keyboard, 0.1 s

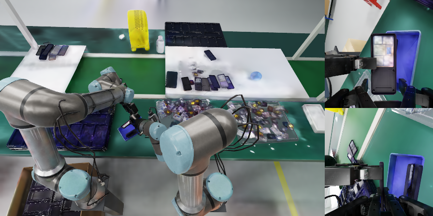R -154 921 527, -52 67 53, 47 74 -48, 8. L -139 934 575, 47 74 -48, -53 67 52, 67. Camera 1039, 2 82 57, 100 -3 0

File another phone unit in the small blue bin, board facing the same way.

R> x8 L> r1 w1 x1
